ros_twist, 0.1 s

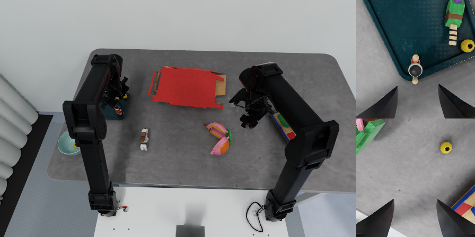R 300 -245 150, -8 -18 -98, 75 -66 6, 46. L 419 323 106, 8 14 -99, 90 -44 1, 44. Camera -137 34 872, 53 2 -85, 3 -100 -1

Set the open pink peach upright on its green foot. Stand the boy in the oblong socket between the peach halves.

right_twist: {linear: {x: -0.014, y: 0.073, z: -0.017}, angular: {x: -0.04, y: 0.08, z: 0.73}}
right_gripper: {position: 0.047}
left_twist: {linear: {x: 0.000, y: 0.000, z: 0.000}, angular: {x: 0.00, y: 0.00, z: 0.00}}
left_gripper: {position: 0.042}
